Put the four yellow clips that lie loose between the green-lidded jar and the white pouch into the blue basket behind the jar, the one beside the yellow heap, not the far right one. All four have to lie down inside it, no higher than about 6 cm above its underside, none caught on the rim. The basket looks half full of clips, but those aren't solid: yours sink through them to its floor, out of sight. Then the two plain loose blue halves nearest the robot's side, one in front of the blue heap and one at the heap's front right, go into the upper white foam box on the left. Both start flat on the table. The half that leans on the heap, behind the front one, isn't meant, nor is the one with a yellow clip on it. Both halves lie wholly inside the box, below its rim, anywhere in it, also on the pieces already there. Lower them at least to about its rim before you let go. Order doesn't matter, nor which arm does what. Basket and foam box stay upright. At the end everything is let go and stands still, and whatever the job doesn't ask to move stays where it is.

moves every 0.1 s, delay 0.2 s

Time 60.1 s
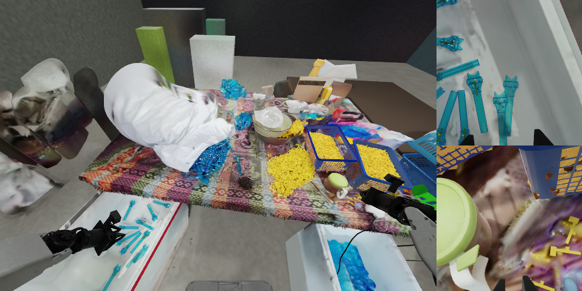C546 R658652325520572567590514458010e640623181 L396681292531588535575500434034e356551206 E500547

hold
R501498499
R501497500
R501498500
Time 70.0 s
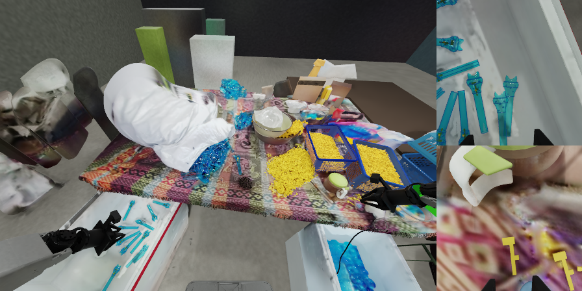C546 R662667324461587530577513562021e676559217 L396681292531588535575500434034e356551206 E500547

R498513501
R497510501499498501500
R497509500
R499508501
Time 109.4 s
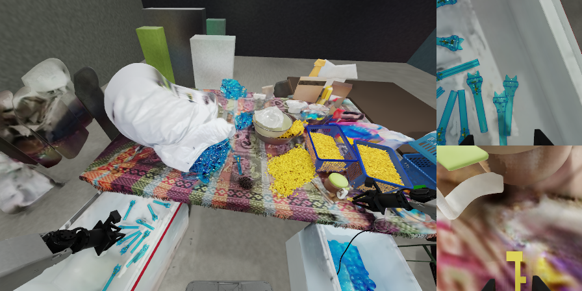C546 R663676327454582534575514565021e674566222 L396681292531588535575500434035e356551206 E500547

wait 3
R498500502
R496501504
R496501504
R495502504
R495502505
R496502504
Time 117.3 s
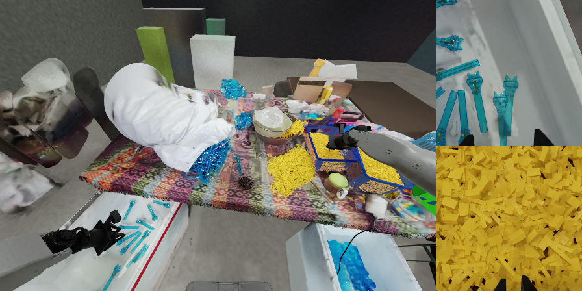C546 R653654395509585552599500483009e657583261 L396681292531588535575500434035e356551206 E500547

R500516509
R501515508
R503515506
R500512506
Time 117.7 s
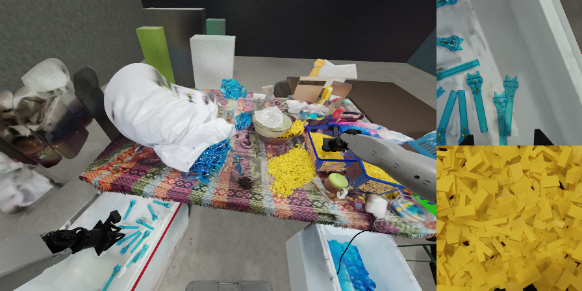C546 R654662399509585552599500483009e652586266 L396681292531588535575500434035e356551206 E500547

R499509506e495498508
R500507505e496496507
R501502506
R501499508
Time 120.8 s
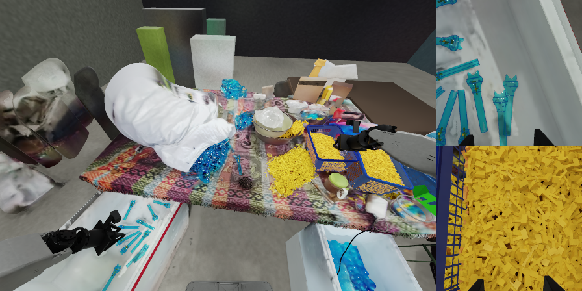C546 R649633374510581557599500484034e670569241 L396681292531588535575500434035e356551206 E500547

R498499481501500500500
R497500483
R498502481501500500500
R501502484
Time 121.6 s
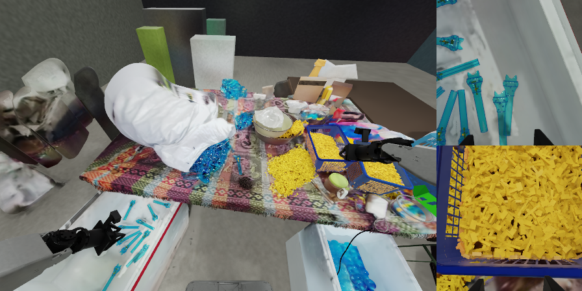C546 R647632363510579560599500484034e674563230 L396681292531588535575500434035e356551206 E500547

R500502489500501500500
R501501492
R500502495
R500502497
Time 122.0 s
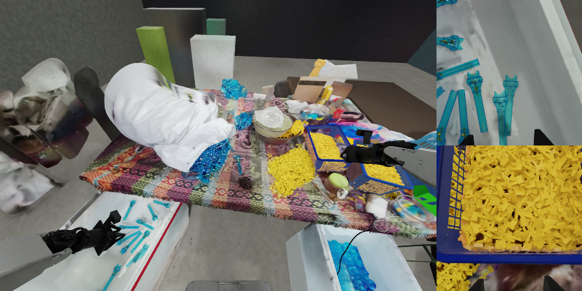C546 R646632360510578561599500483034e674562228 L396681292531588535575500434035e356551206 E500547

R500502497
R500502497
R500502497
hold
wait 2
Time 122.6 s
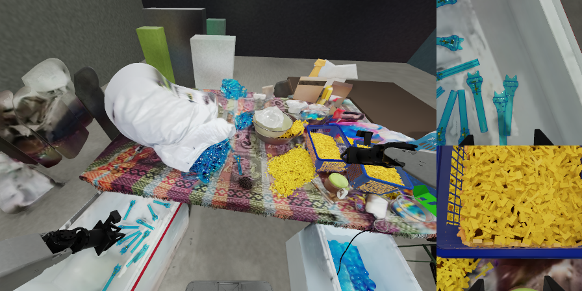C546 R646633359510579561599500483034e674562227 L396681292531588535575500434035e356551206 E500547

hold
hold
hold
hold
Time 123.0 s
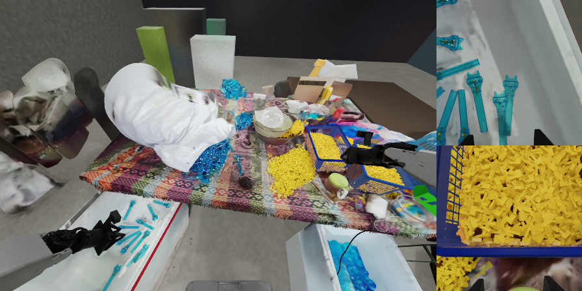C546 R646633359510579561599500483034e674562227 L396681292531588535575500434035e356551206 E500547

hold
hold
hold
hold
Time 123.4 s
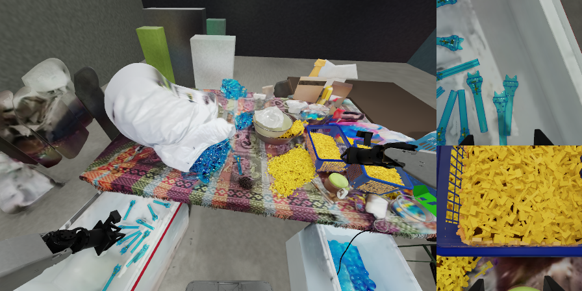C546 R646633359510579561599500483034e674562227 L396681292531588535575500434035e356551206 E500547

hold
hold
hold
hold
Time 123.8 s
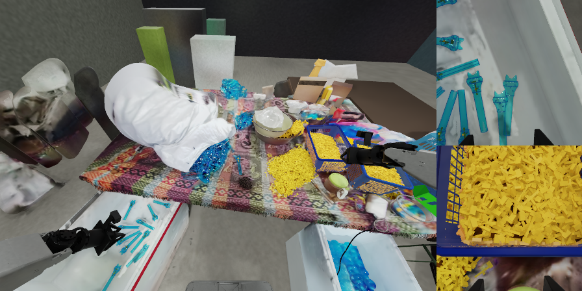C546 R646633359510579561599500483034e674562227 L396681292531588535575500434035e356551206 E500547

done
